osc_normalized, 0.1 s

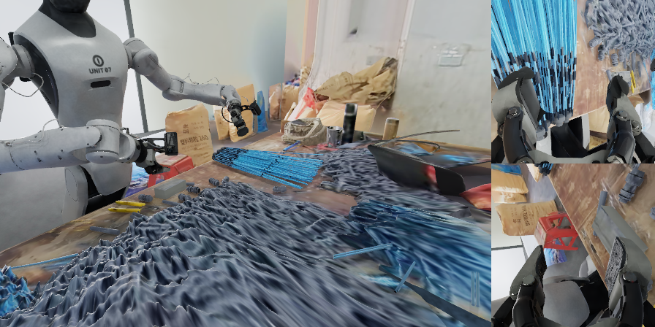R 352 49 148, -14 85 -51, 45 -41 -79, 65. L 323 519 158, 65 -55 -53, 1 -69 73, 70. Camera 1064 -462 473, -54 75 -37, 81 58 0

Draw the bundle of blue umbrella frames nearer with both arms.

[-0.031, 0.107, -0.013, 0.002, 0.022, -0.003, 0.05, -0.014, 0.019, -0.013, -0.035, 0.007, 0.009, -0.14]
